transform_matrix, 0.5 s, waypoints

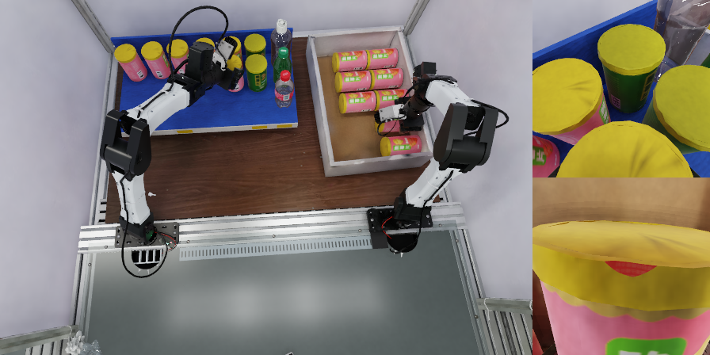R 327 -461 36, 8 -1 -100, 100 2 8, 70. L 501 98 156, 65 -52 -56, -63 -77 -1, 68. Camera -181 21 1031, 32 -1 -95, -6 -100 -1
right matrix: -0.021 0.996 0.082 0.327 1.000 0.022 -0.006 -0.461 -0.008 0.082 -0.997 0.036; gripper: 0.070
left matrix: 0.425 -0.635 0.645 0.501 -0.360 -0.773 -0.523 0.098 0.831 -0.010 -0.557 0.156; gripper: 0.068

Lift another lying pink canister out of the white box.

right matrix: -0.018 0.995 0.096 0.329 1.000 0.017 0.007 -0.457 0.005 0.096 -0.995 0.053; gripper: 0.060
left matrix: 0.434 -0.635 0.640 0.499 -0.363 -0.773 -0.521 0.100 0.825 -0.006 -0.565 0.147; gripper: 0.079
